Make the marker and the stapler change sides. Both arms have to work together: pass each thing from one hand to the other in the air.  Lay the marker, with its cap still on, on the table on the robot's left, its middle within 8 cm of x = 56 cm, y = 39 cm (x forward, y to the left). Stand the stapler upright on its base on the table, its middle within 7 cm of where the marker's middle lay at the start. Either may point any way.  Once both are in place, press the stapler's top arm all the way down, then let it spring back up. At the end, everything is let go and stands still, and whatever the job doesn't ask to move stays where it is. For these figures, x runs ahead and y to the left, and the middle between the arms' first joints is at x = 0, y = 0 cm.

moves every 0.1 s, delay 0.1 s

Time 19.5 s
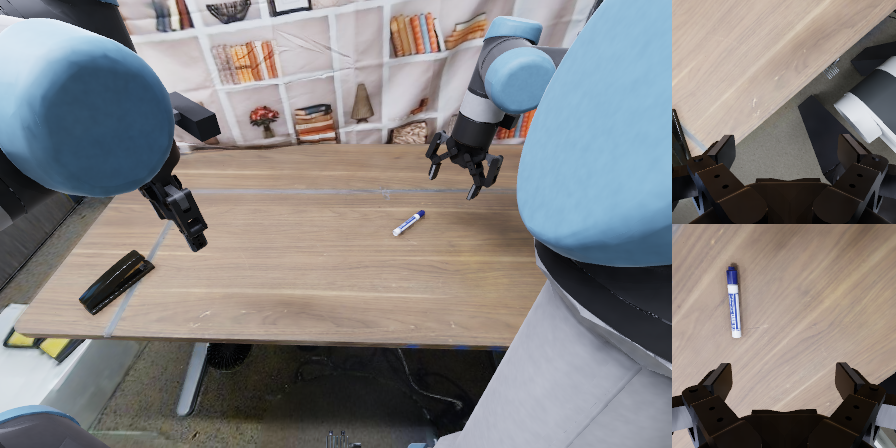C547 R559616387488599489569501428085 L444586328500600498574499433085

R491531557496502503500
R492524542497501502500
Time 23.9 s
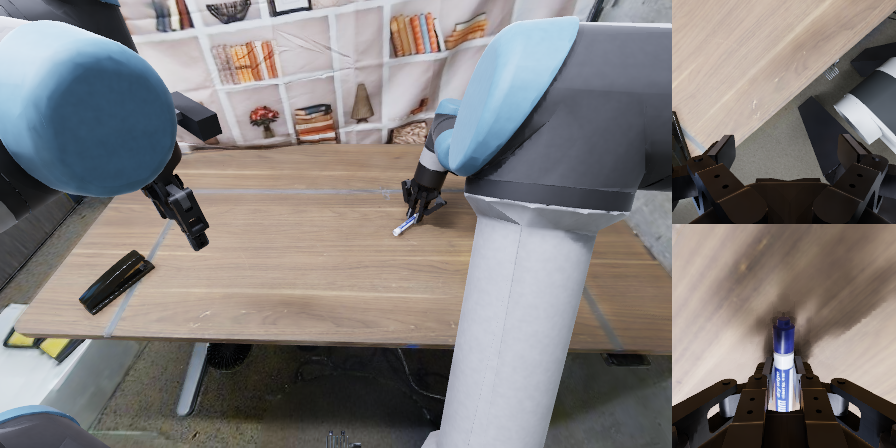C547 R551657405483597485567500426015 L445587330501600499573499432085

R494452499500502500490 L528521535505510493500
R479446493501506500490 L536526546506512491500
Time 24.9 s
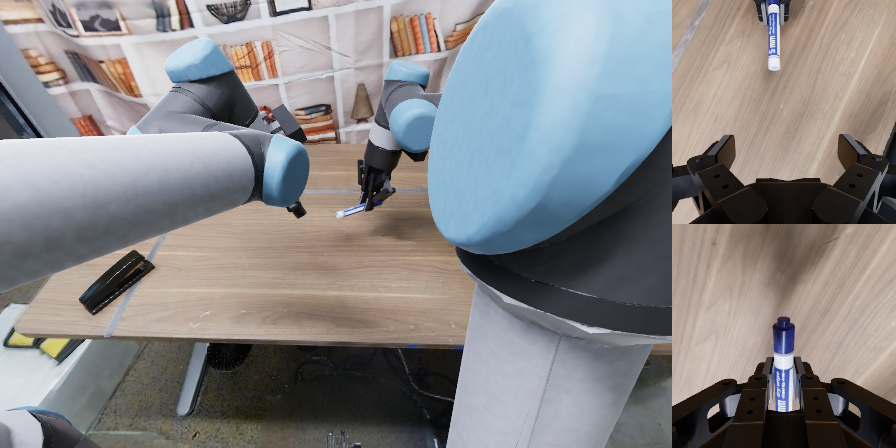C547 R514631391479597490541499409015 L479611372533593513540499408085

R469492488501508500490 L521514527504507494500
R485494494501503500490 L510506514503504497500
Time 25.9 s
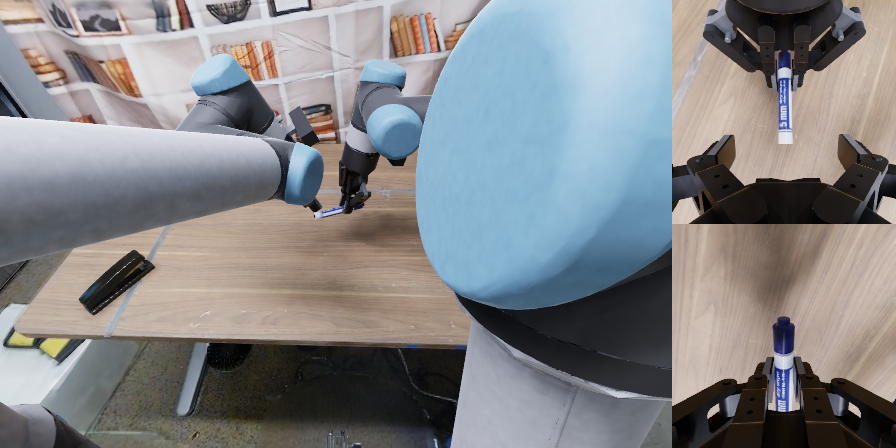C547 R504629387479597492533500406015 L485615381540591514533500406085

hold
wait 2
L503507501499499500460
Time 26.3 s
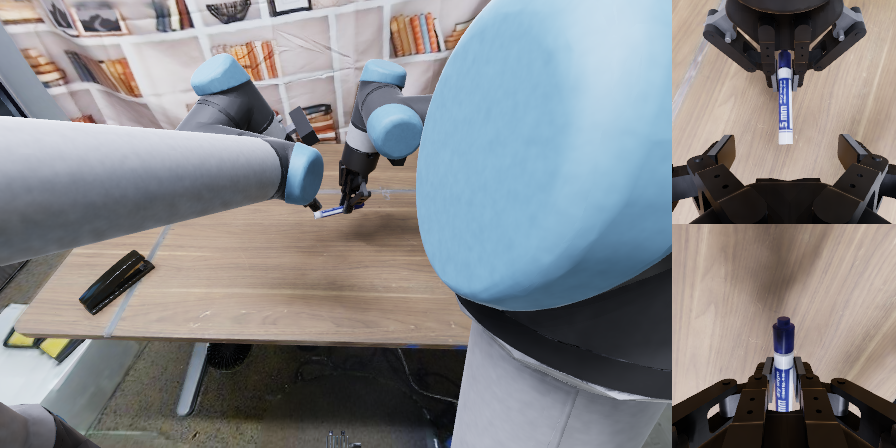C547 R504629387479597492533500406015 L485615381540591514533500405085

L505514502499499500460
L509524503500499500461
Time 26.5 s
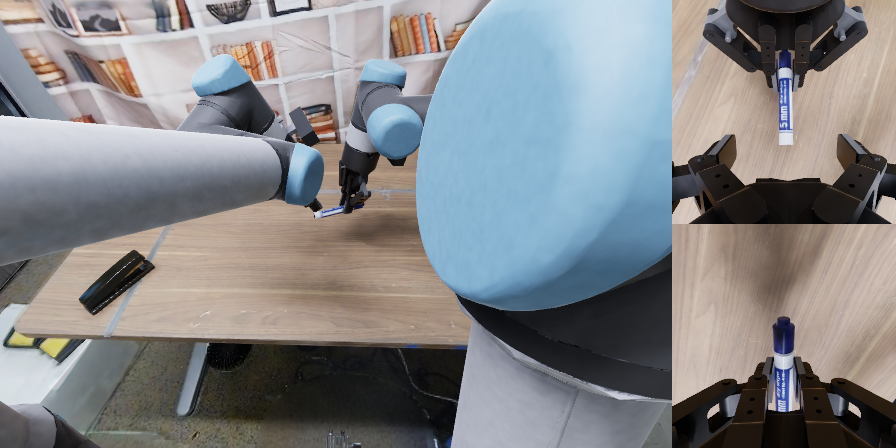C547 R504629387479597492533500406015 L486616381540591514533500406076

L512530504500500500476
L512529503500500500491
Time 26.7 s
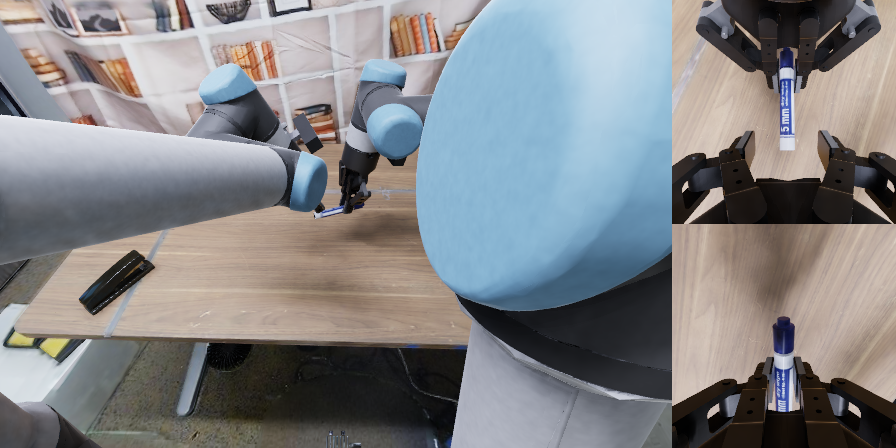C547 R504629387479597492533500406015 L487620382540591514534500406049

L510525502
L507517500
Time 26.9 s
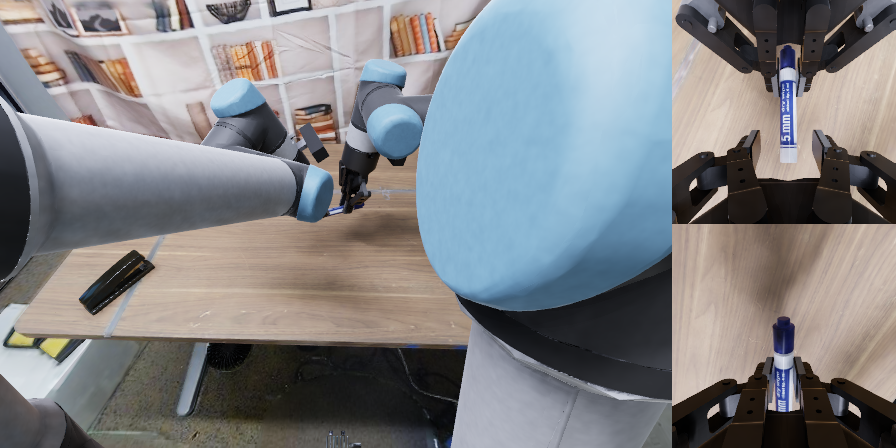C547 R504629387479597492533500406015 L490626383540590515534500406044

L505514500
L503508499499500501460
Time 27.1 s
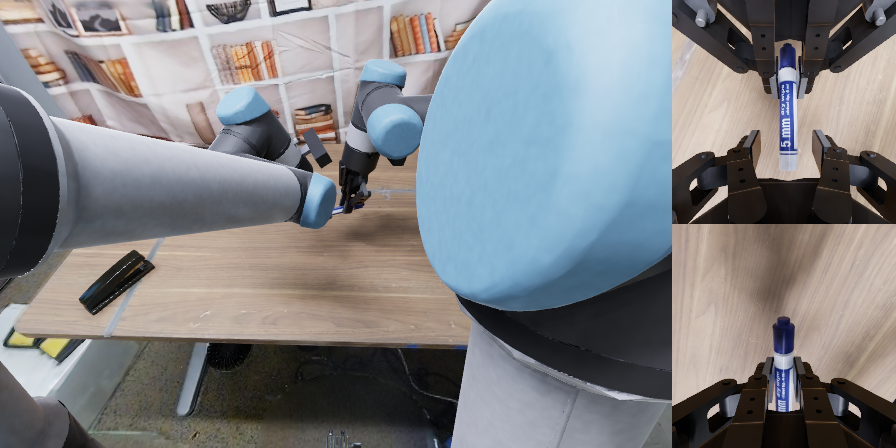C547 R504629387479597492533500406015 L491628383540590515534500406044

L501505499499500501460
L501502499500500500460
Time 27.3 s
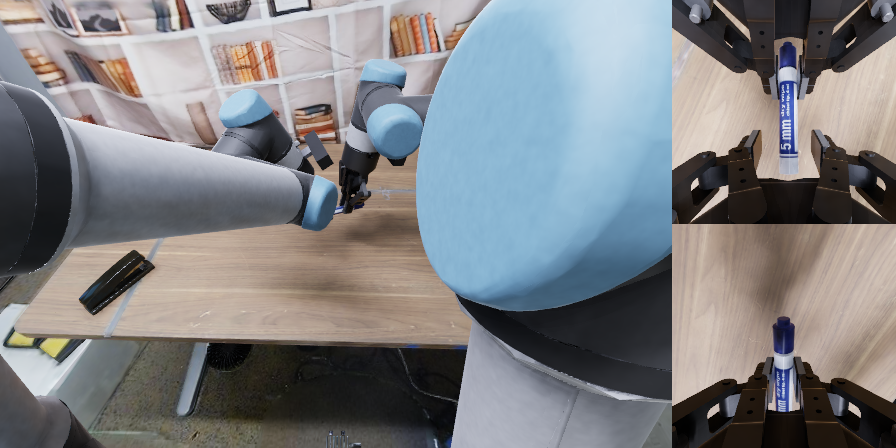C547 R504629387479597492533500406015 L491629383540591514534500406035

L500502499500500500473
L500502499500500500484
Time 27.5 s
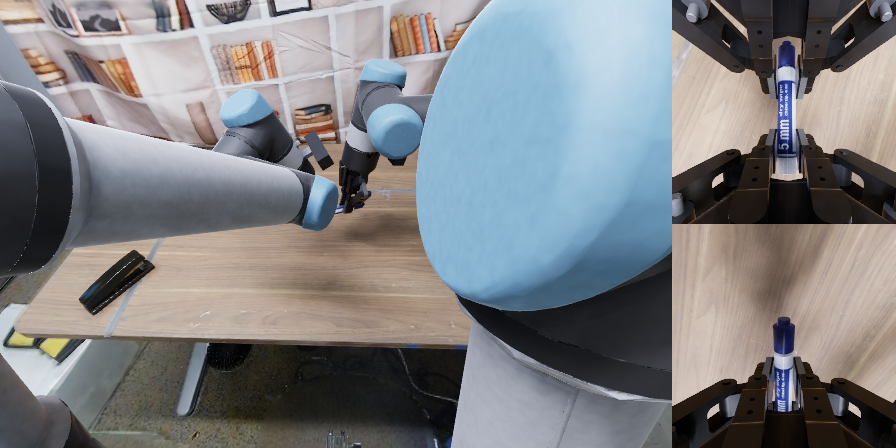C547 R504629387479597493533500406015 L491629383540590514533500406016

L500502499500500500484
L500502499500500500484
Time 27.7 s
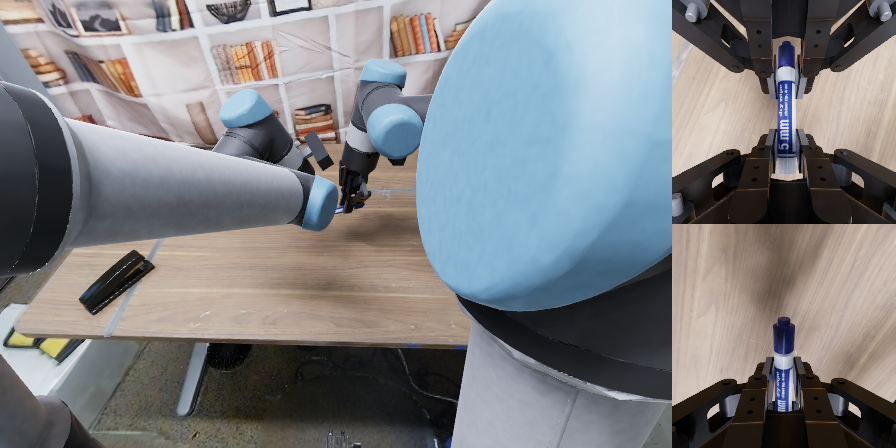C547 R504629387479597493533500406015 L491629383540591514533500406016

hold
hold
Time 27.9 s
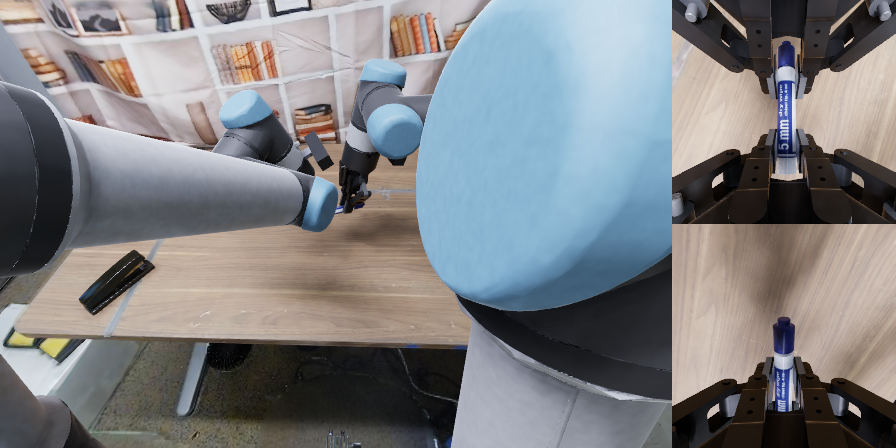C547 R504629387479597493533500406015 L491629383540590514533500406016

hold
R500500500500500500540
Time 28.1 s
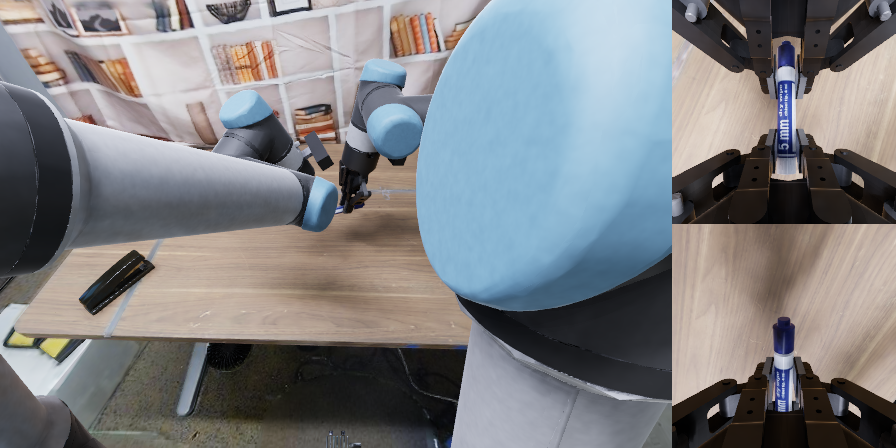C547 R504629387479597493533500406015 L491629383540590514533500406016

R500500500500500500540
R500500500500500500540
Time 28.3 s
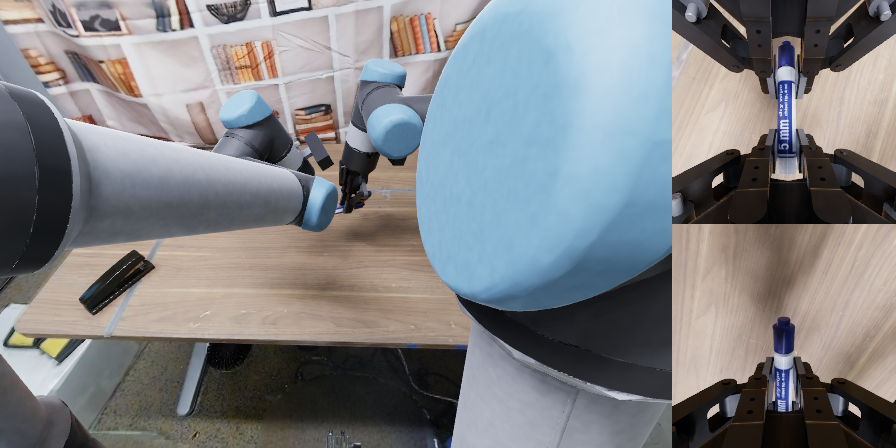C547 R504629387479597493533500406021 L491629383540590514533500406016

R500500500500500500540
R502490501500500500540
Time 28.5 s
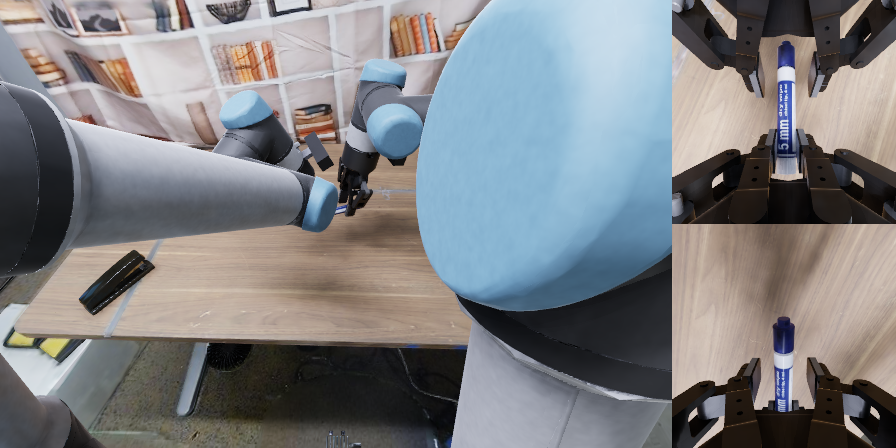C547 R504629387479597493533500406045 L491630383540591514533500406016

R505480502500500500533
R512465504499500502520 L491500497
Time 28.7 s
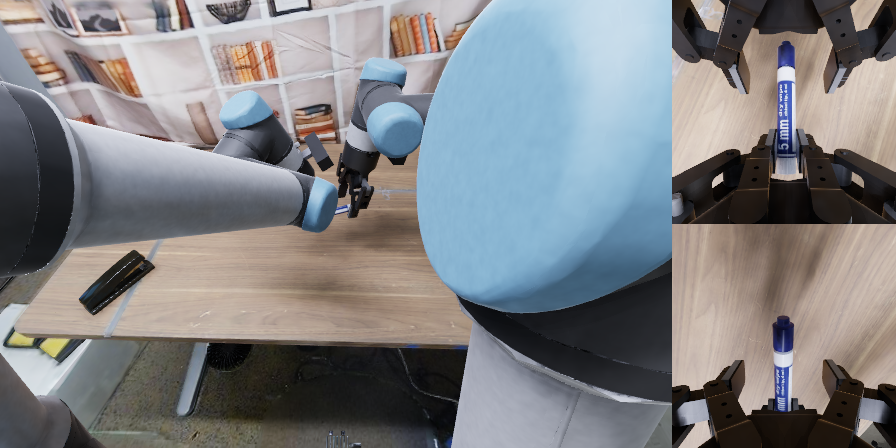C547 R504627387479597492533500406071 L491630383540591514533500406016

R518459507499501503508 L481500493
R523466509498501506500 L463501491
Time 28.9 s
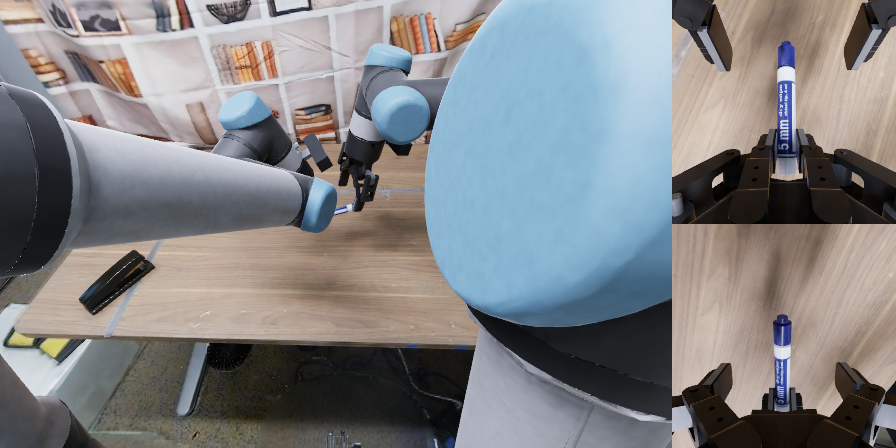C547 R506621388478597491533499406085 L489630382540591514533500406016

R524477510498500507500 L452501492
R517490507499500505500 L438505498
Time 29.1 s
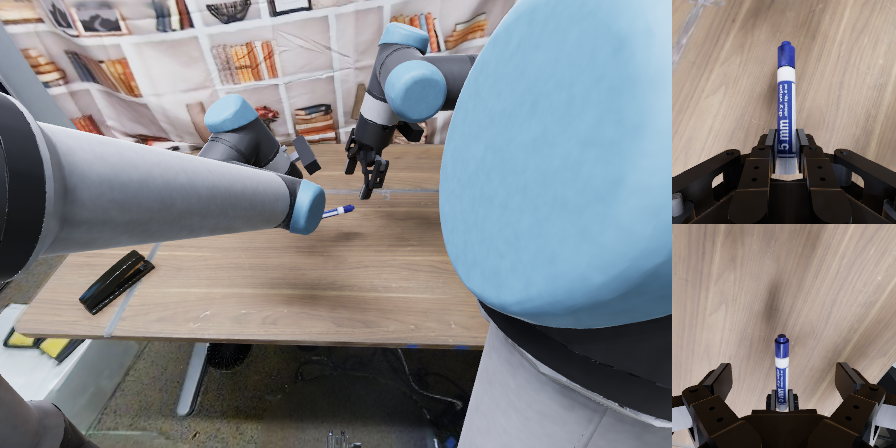C547 R510615389474596490533499406085 L483630381540591514533500406016

R508496505 L431507504
R502500502 L426510508
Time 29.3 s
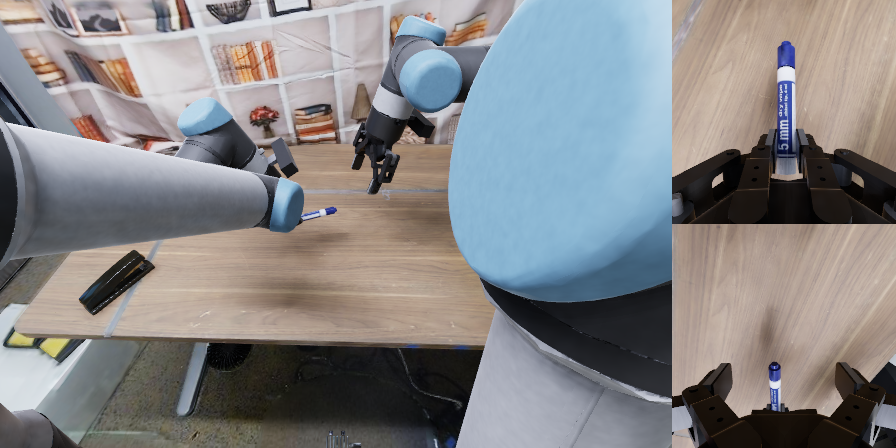C547 R512613390471595490533500406085 L471631381540591514533500406016

L426510508
L427511509
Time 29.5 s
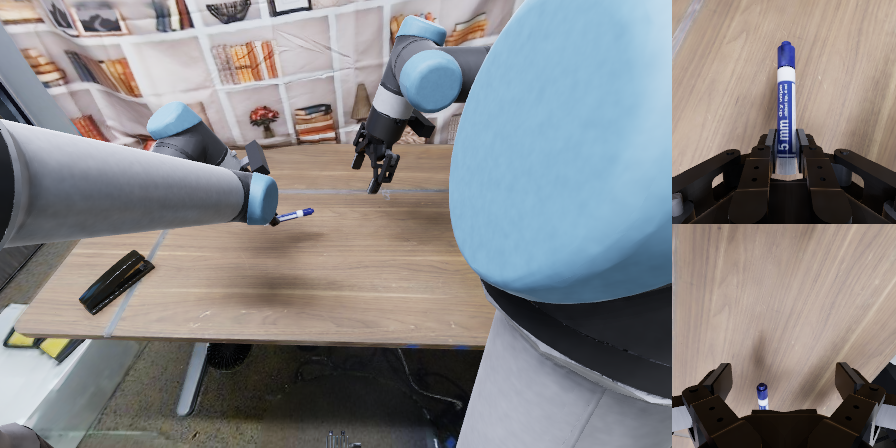C547 R513613390471595490533500406085 L454634382540591514533500406016

L427510509
L427510510
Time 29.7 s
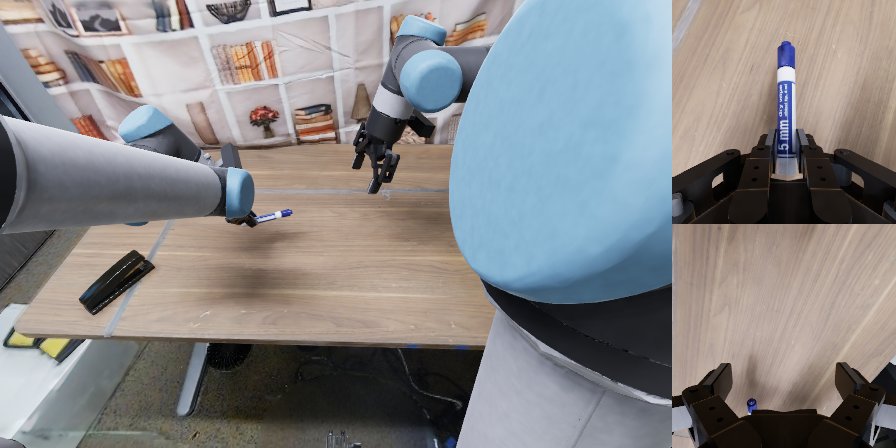C547 R513613390471595490533500406085 L444636383540591514533500406016

L427510509
L427511510
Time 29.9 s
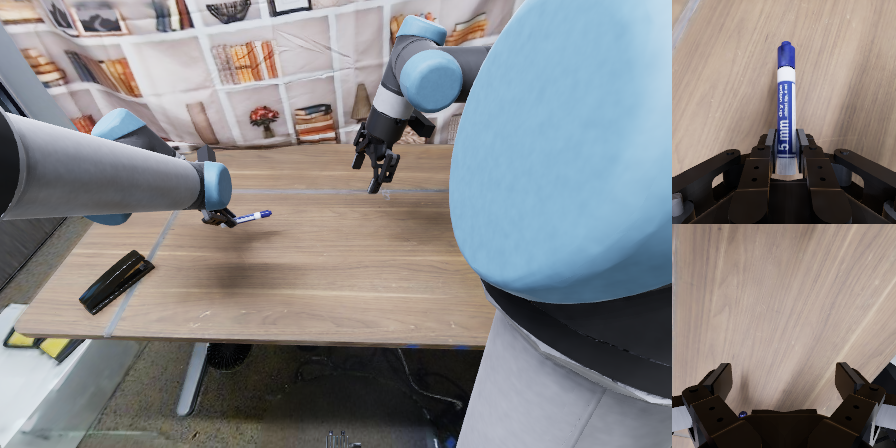C547 R513613390471595490533500406085 L428638385540591514533500406016

L427511509
L438519508
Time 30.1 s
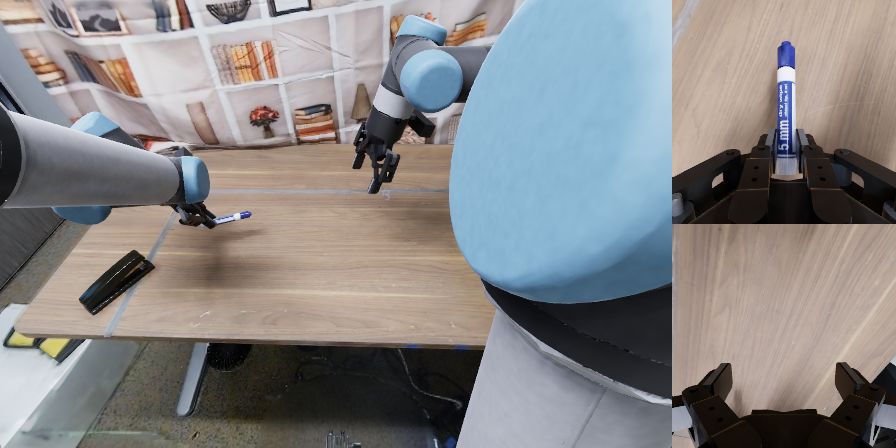C547 R513613390471595490533500406085 L418640386540591514533500406016

L450528506
L474534504
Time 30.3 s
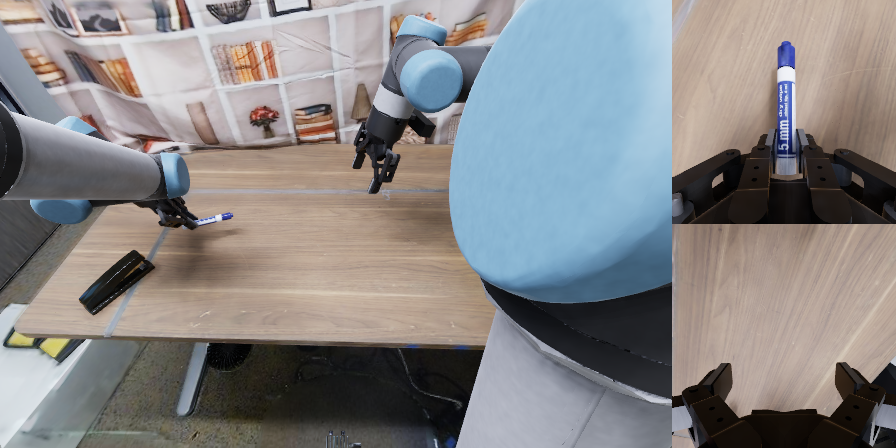C547 R513613390471595490533500406085 L407644388540591514533500406016

L489533503
L499524501
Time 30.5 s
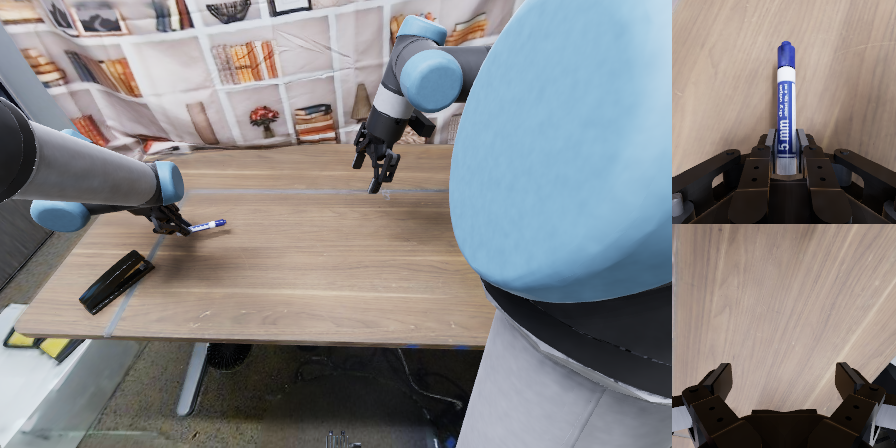C547 R513613390471595490533500406085 L402652388540591514533500406016

L500516500
L500506500
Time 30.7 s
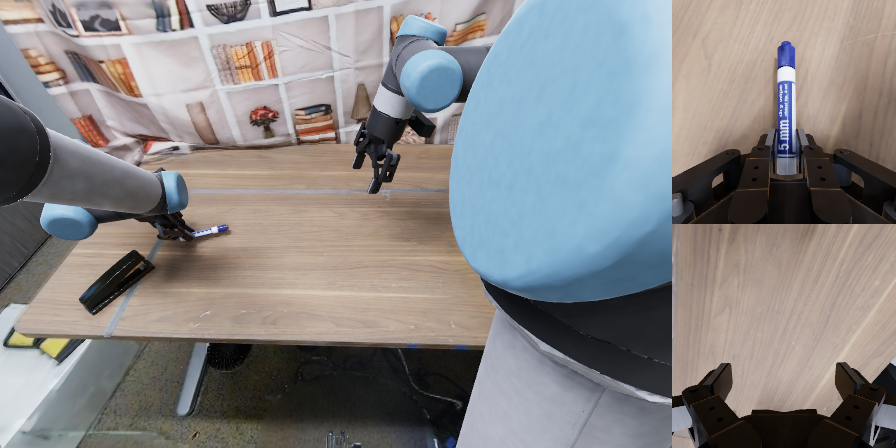C547 R513613390471595490533500406085 L402655388540591514533500406016

L500503500
hold
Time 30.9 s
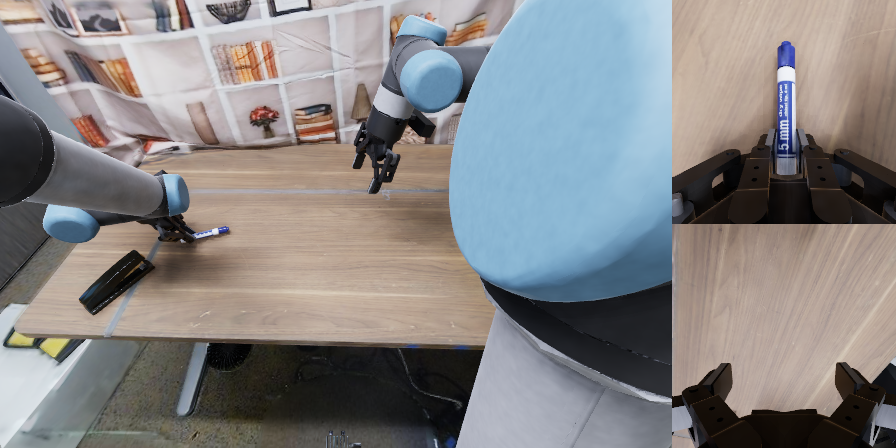C547 R513613390471595490533500406085 L402656388540591514533500406016

hold
L500502501
L500504500
L500503500500500500528
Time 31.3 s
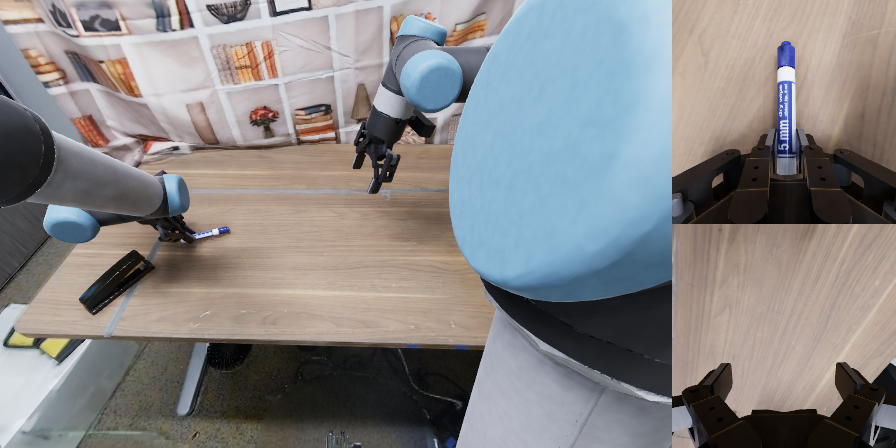C547 R513613390471595490533500406085 L402657388540591514533500406016

L500501500500500500528
L500500501500500500528
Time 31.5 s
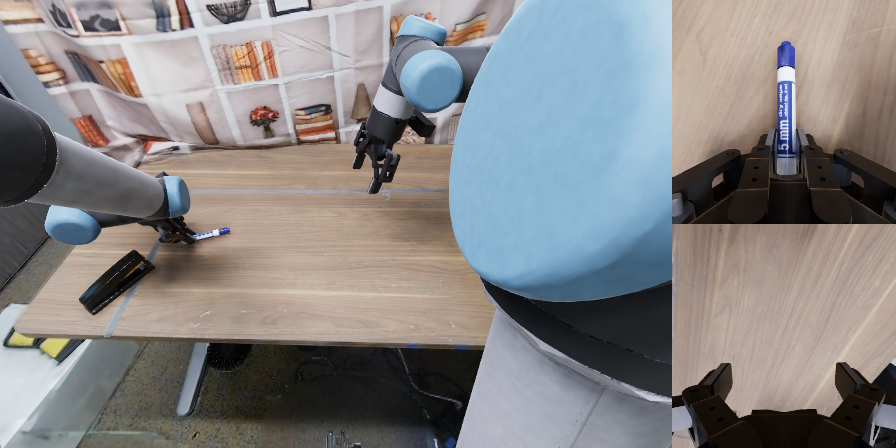C547 R513613390471595490533500406085 L402657388540591514533500406021

L499500501500500500519
L498489500500500500506
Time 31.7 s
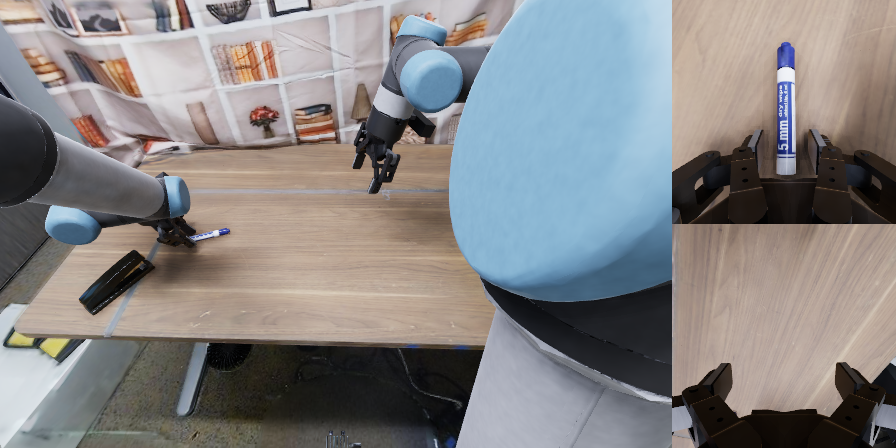C547 R513613390471595490533500406085 L402657388540591514533500406044

L497478500
L493458498500500500540
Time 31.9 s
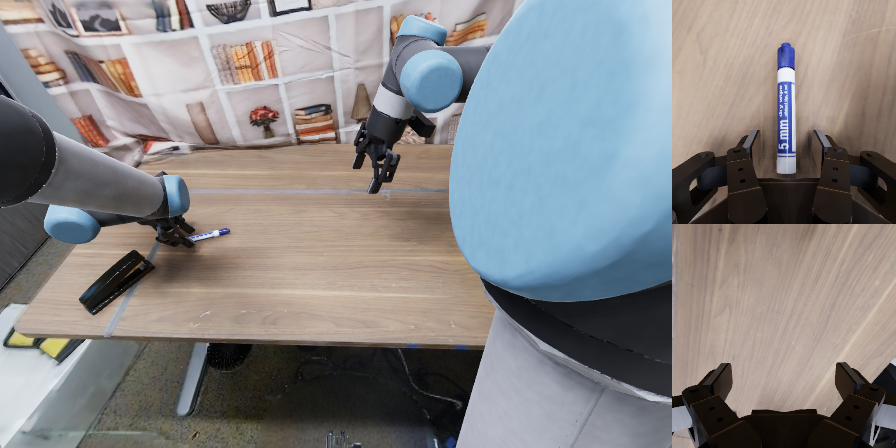C547 R513613390471595490533500406085 L402654388540591514533499406044

L490447497501499500540
L477450479500492502540
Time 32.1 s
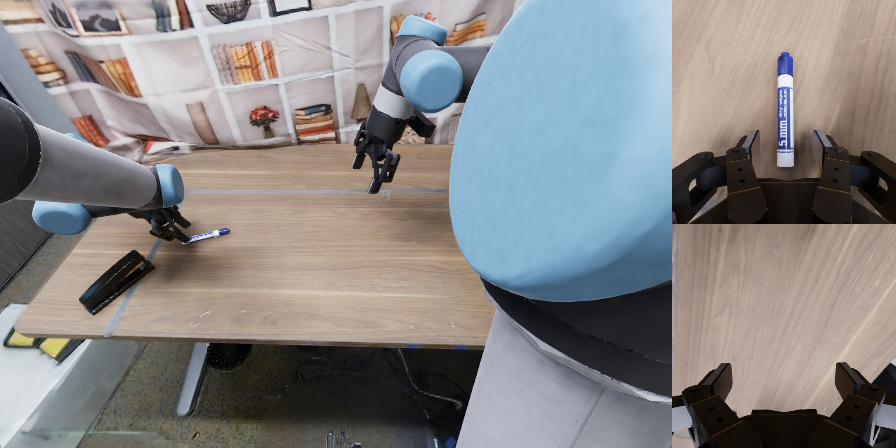C547 R513613390471595490533500406085 L400646387540591513534499406058

L467461463499485503527
L456481447498477504515
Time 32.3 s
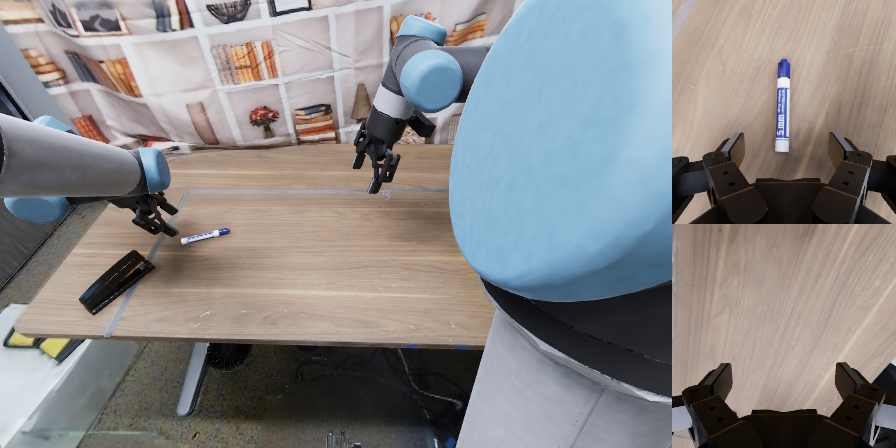C547 R513613390471595490533500406085 L395638381537591516541499409082

L454493442498475503500
L452502438497473504500
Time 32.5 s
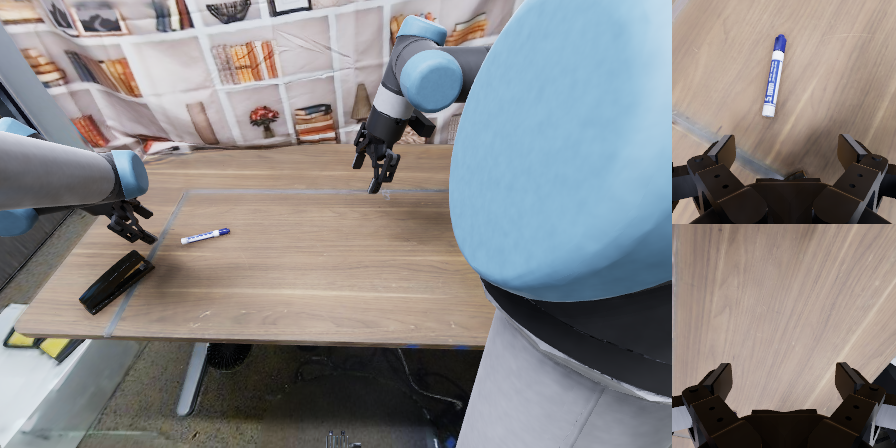C547 R513613390471595490533500406085 L389637374534592519551499414085

L452502437497474504500
L456502442497476504500
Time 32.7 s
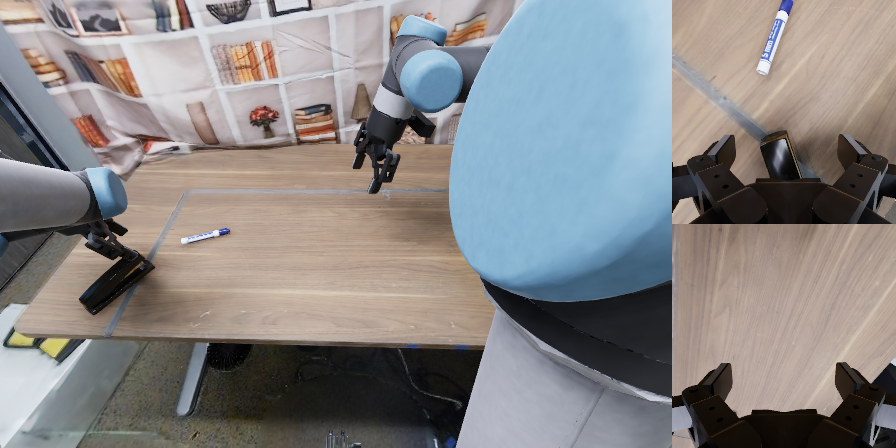C547 R513613390471595490533500406085 L380637362528593522565499424085

L459502447498478503500
L469501460498483502500
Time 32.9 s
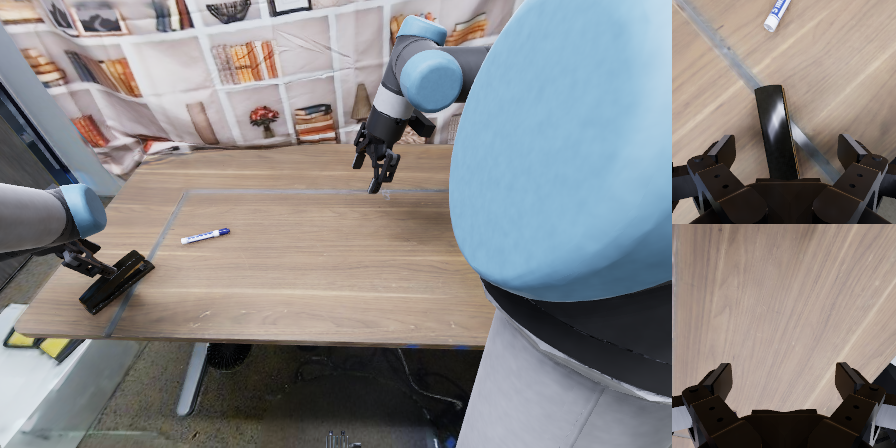C547 R513613390471595490533500406085 L372638352522594524576499435085

L476500469499487502500
L488499484500493501500
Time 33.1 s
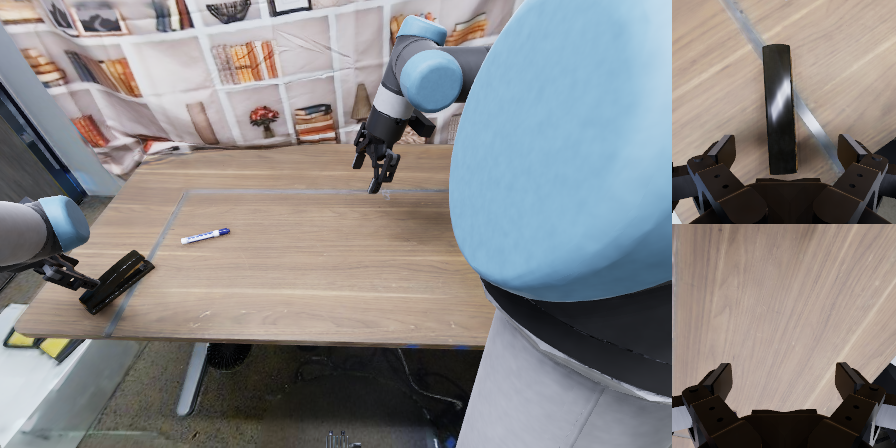C547 R513613390471595490533500406085 L367638345519595525582499443085

L495499493500497501500
hold
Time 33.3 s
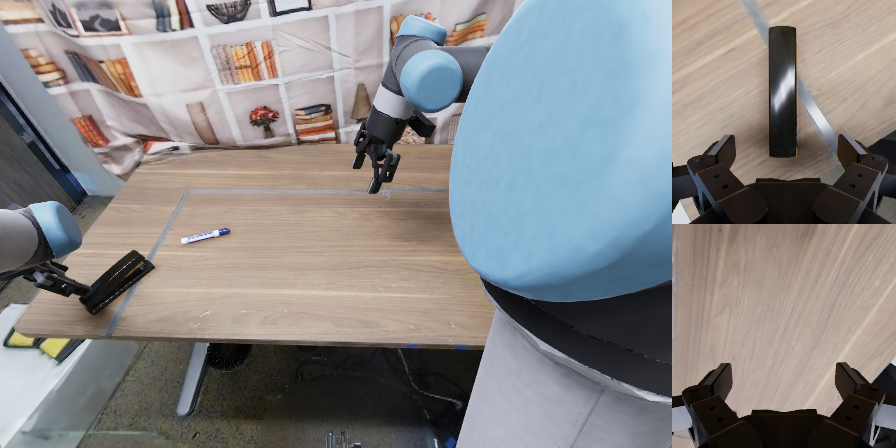C547 R513613390471595490533500406085 L365638342517595526585500447085

hold
hold
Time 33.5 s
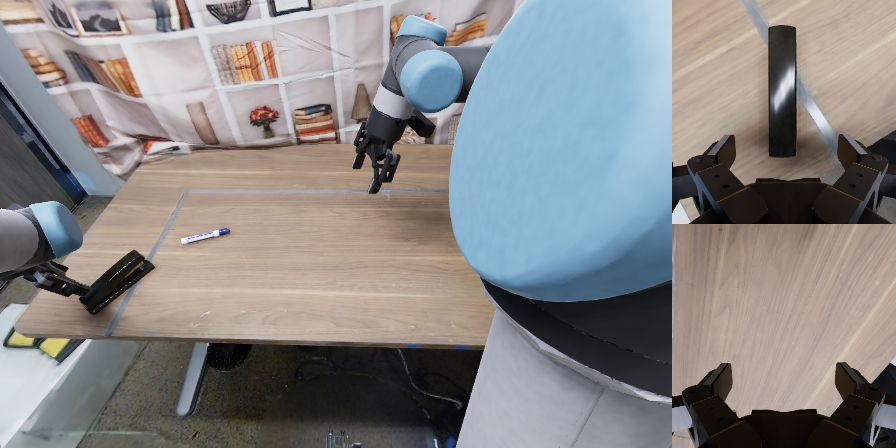C547 R513613390471595490533500406085 L365639342517595526584500447085

hold
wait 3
L499507502500500500487
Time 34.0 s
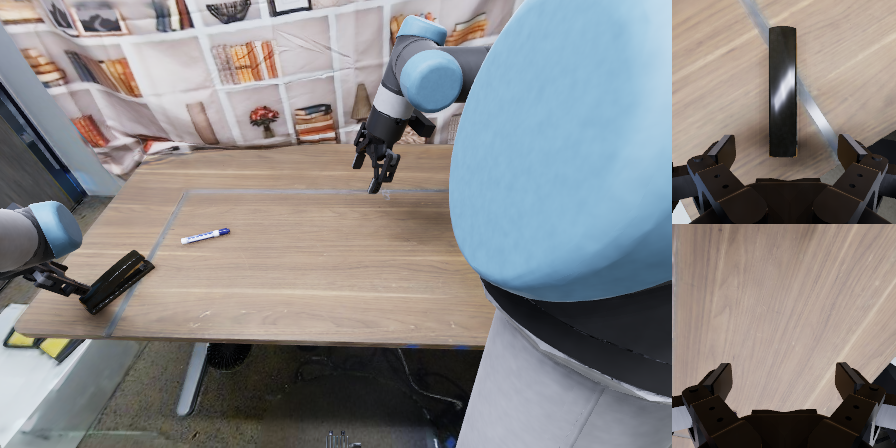C547 R513613390471595490533500406085 L365638342517595526585500447085

L499515504500500500487
L501527507500500500488
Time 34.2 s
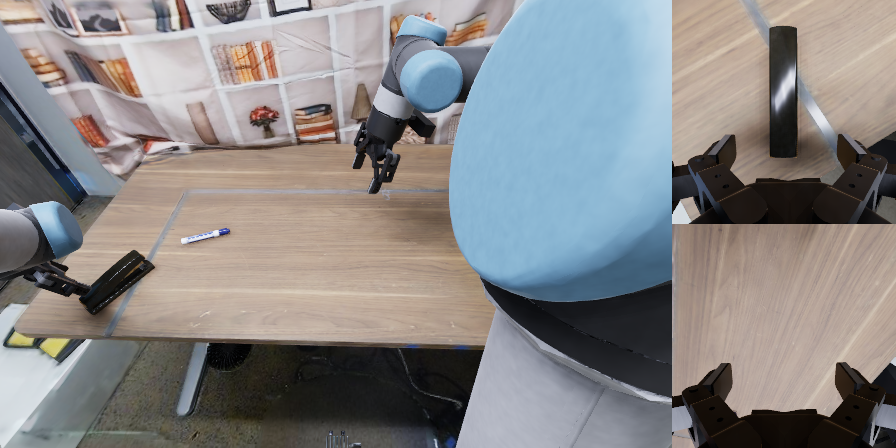C547 R513613390471595490533500406085 L365639342516595526585500447078

L503533508
L504532508
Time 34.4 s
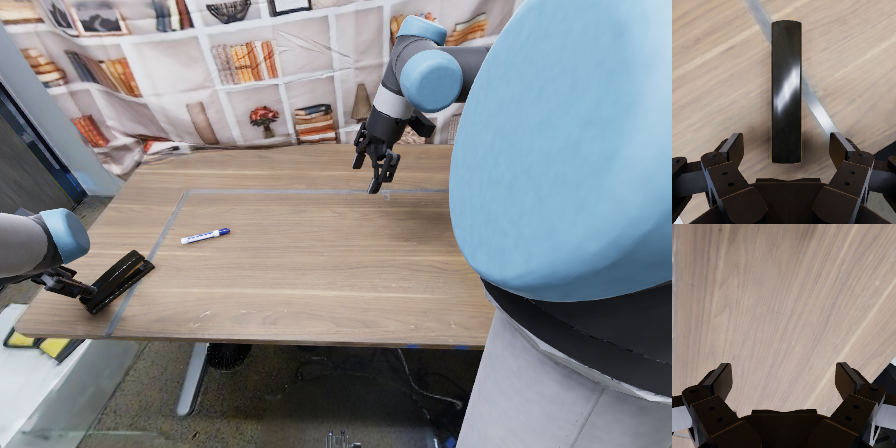C547 R513613390471595490533500406085 L365646344516595526585500447072

L504527506
L504518504
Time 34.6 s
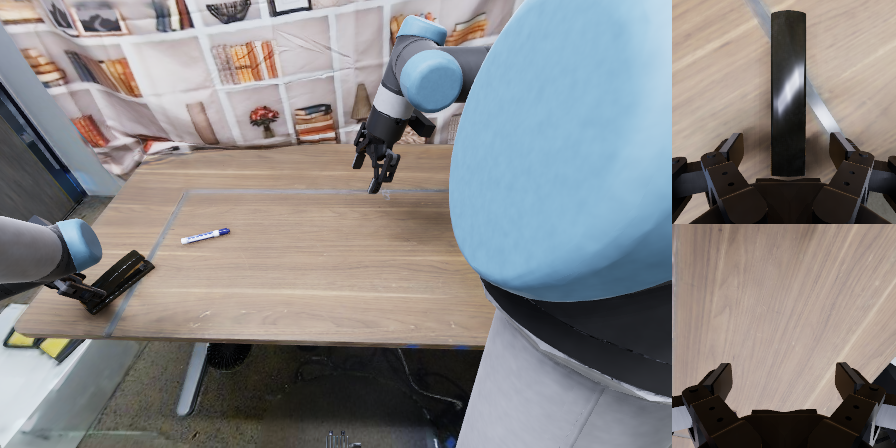C547 R513613390471595490533500406085 L365650345516595526585500447072

L504514503
L502507502500501500460
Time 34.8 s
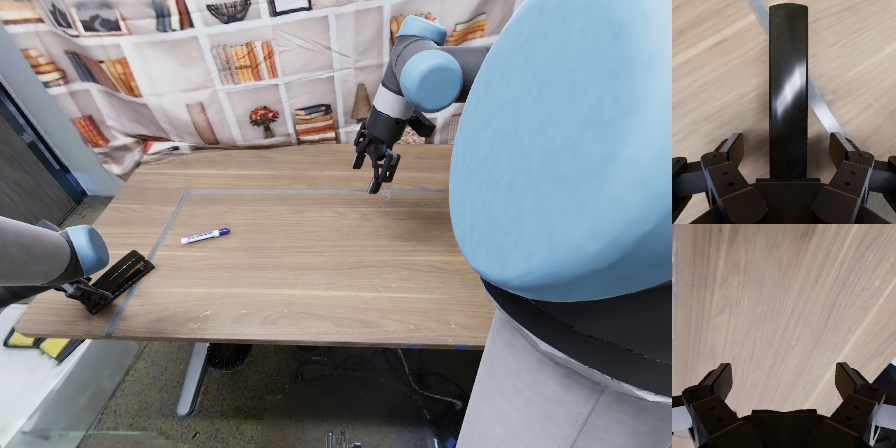C547 R513613390471595490533500406085 L366653346516595526585500447072

L501505501500501500460
L501502500500500500460
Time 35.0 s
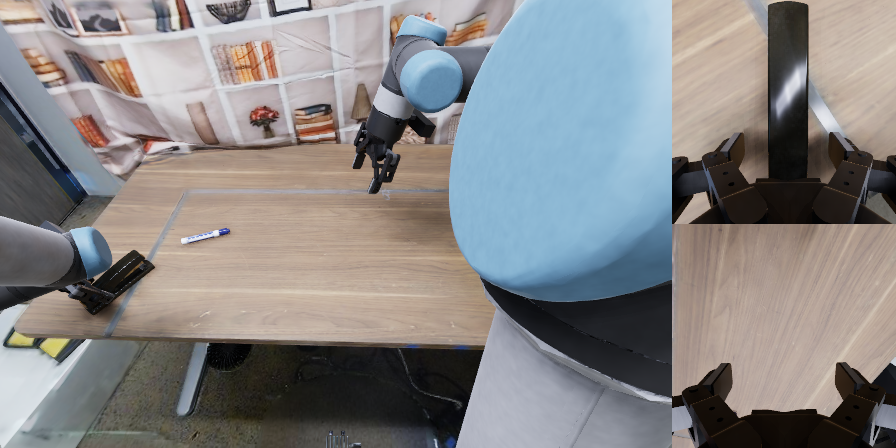C547 R513613390471595490533500406085 L366654346516595526584500446063

L501502500499500500460
L501501500499500500460
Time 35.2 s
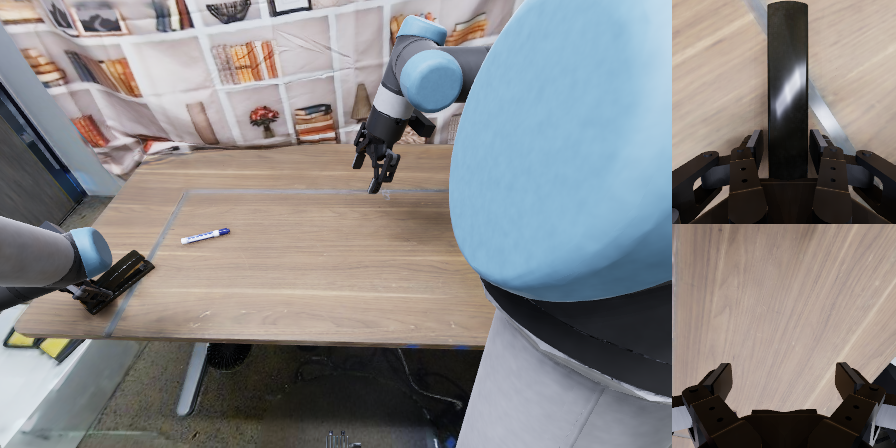C547 R513613390471595490533500406085 L366654346516595526585500447031

L500501501500500500469
L500501501500500500469
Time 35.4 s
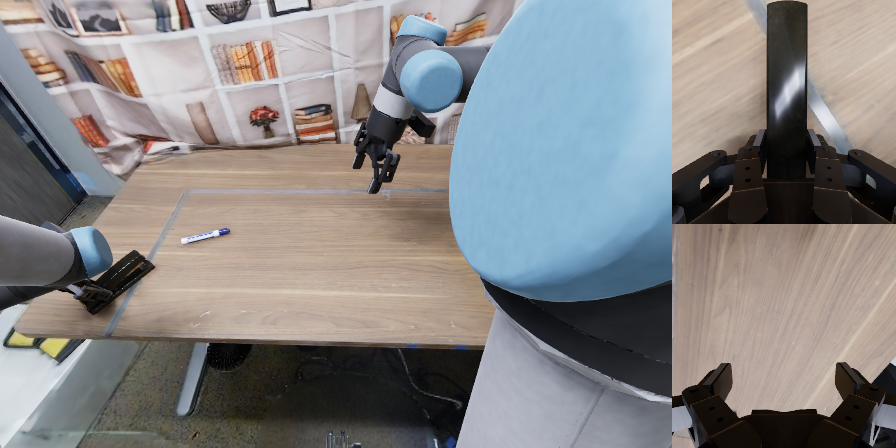C547 R513613390471595490533500406085 L366654346516595526584500446032

L500501500500500500469
hold
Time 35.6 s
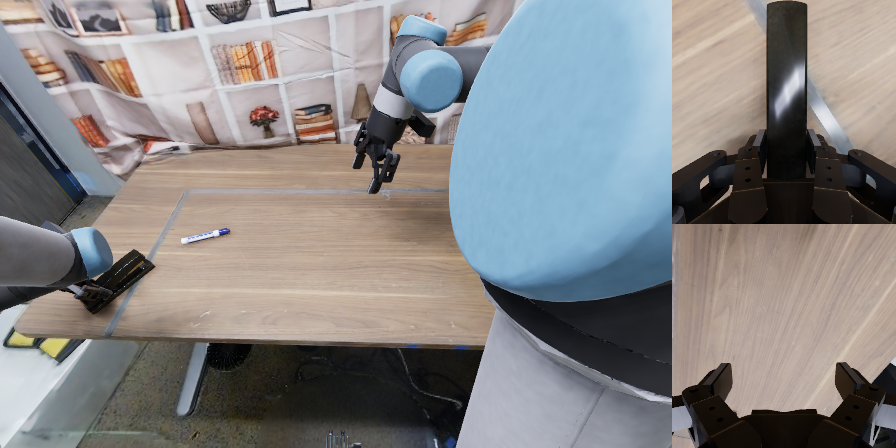C547 R513613390471595490533500406085 L366654346516595526584501446032

hold
hold
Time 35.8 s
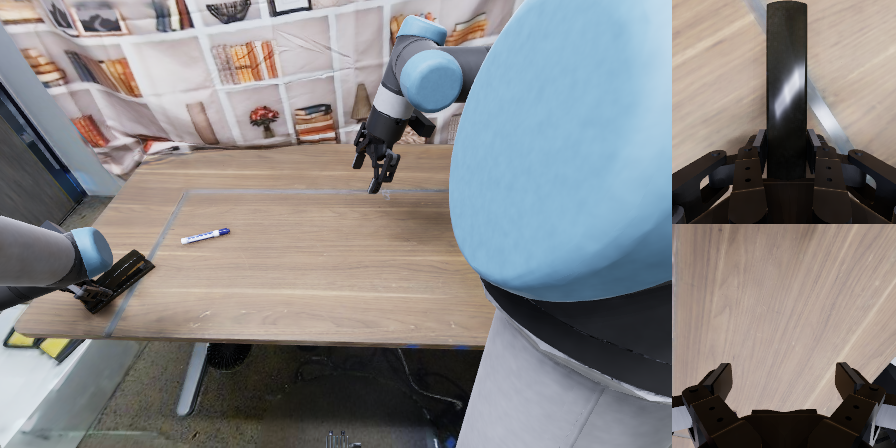C547 R513613390471595490533500406085 L366654346516595526584501446032

L501491499
L501480499
L508463502500501500490
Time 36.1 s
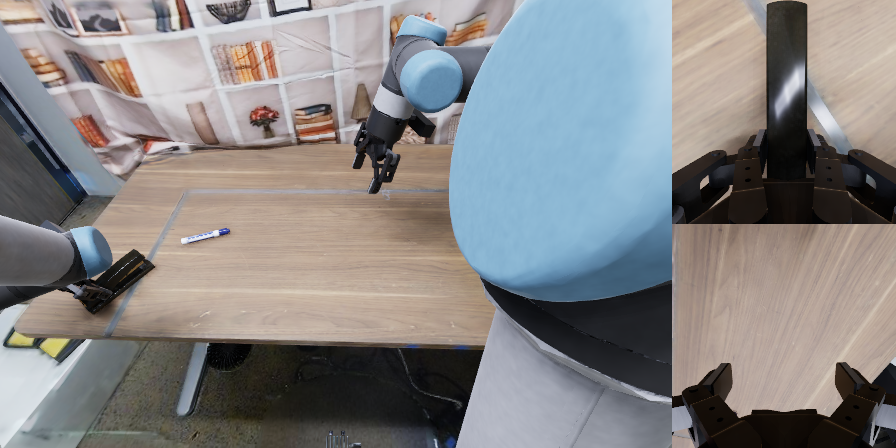C547 R513613390471595490533500406085 L366652346516595526584500446032

L514452506500502500490
L537458513500506500490
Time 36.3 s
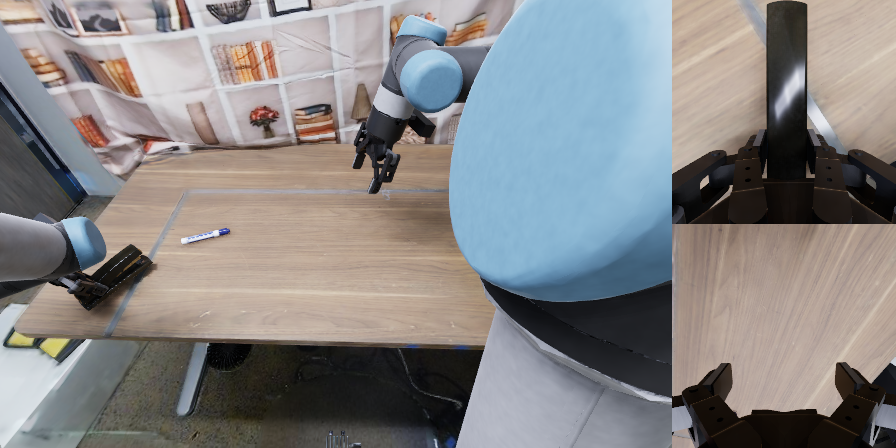C547 R513613390471595490533500406085 L369644346517595525584500445032

L555470518501509500490
L570486522501511500490
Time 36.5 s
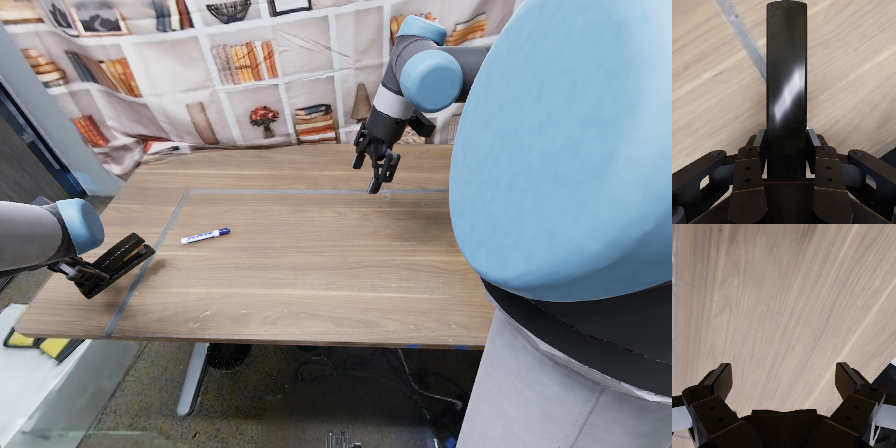C547 R513613390471595490533500406085 L378638349518595524581499441032

L572490523501511500490
L573494523500511500490
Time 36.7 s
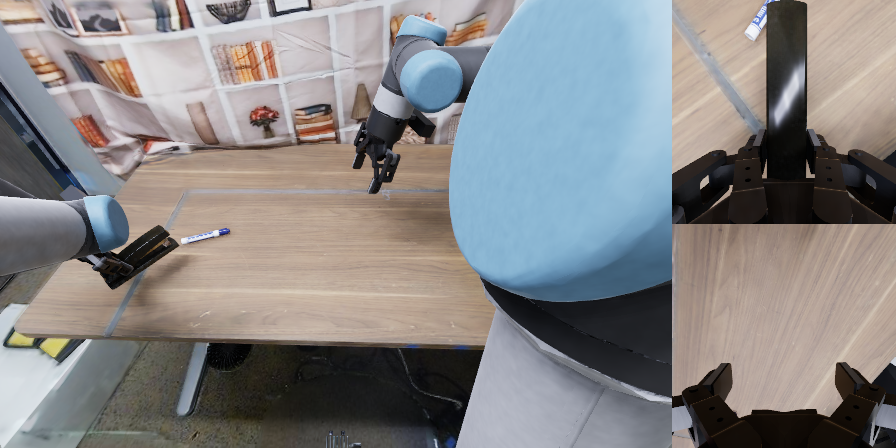C547 R513613390471595490533500406085 L388637352520595523578499437032

L573494522501511500490
L573495522501511500490
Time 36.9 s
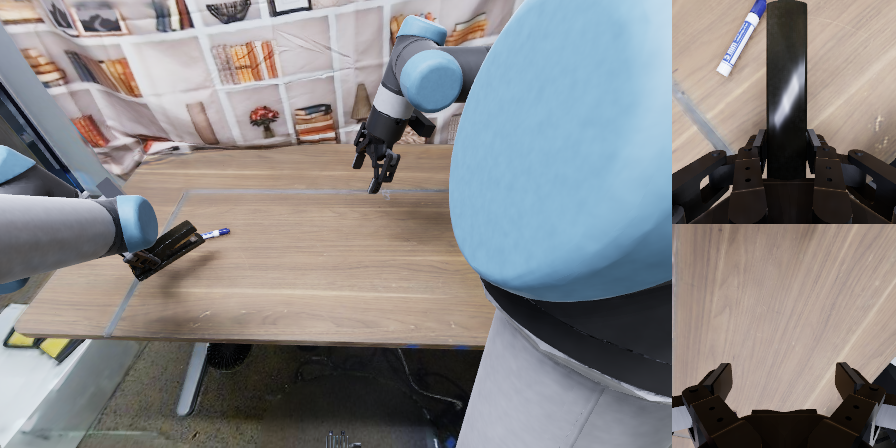C547 R513613390471595490533500406085 L401636356521595522573499432032

L573495522501511500490
L574494523501511500490
